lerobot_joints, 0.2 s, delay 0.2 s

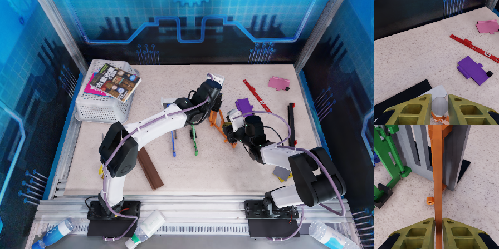R joints 18 83 25 27 -14 -9, 335 -149 96, 71 50 -50, 57 -82 0, 5. L joints -49 113 95 -15 -19 -13, 408 -93 226, 75 -39 -53, -45 -89 2, 14. Camera -151 12 970, 49 1 -87, 0 -100 -1
{"right_j1.pos": 18.4, "right_j2.pos": 82.5, "right_j3.pos": 24.5, "right_j4.pos": 26.9, "right_j5.pos": -14.1, "right_j6.pos": -8.6, "right_grip.pos": 6, "left_j1.pos": -48.9, "left_j2.pos": 112.7, "left_j3.pos": 94.5, "left_j4.pos": -15.5, "left_j5.pos": -18.7, "left_j6.pos": -13.1, "left_grip.pos": 15}

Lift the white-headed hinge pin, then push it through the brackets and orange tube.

{"right_j1.pos": 18.4, "right_j2.pos": 82.5, "right_j3.pos": 24.5, "right_j4.pos": 26.9, "right_j5.pos": -14.1, "right_j6.pos": -8.7, "right_grip.pos": 0, "left_j1.pos": -48.8, "left_j2.pos": 114.7, "left_j3.pos": 92.0, "left_j4.pos": -11.6, "left_j5.pos": -18.4, "left_j6.pos": -13.0, "left_grip.pos": 12}
